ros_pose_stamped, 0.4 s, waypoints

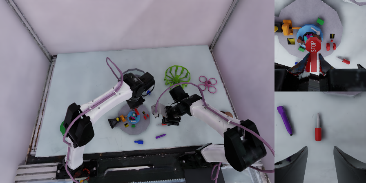R 209 -167 58, 1 50 -87, 100 0 1, 42. L 268 7 135, 27 13 -95, 43 -90 -1, 11. Camera -91 5 923, 49 -2 -87, -7 -100 -1
right_pose: {position: {x: 0.2091, y: -0.1672, z: 0.0580}, orientation: {x: -0.682, y: -0.685, z: -0.187, w: 0.178}}
right_gripper: {position: 0.0425}
left_pose: {position: {x: 0.2683, y: 0.0065, z: 0.1346}, orientation: {x: -0.964, y: -0.216, z: -0.148, w: 0.036}}
left_gripper: {position: 0.0107}

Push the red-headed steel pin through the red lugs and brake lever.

right_gripper: {position: 0.0423}
left_pose: {position: {x: 0.2683, y: 0.0051, z: 0.1322}, orientation: {x: -0.965, y: -0.216, z: -0.146, w: 0.037}}
left_gripper: {position: 0.0000}
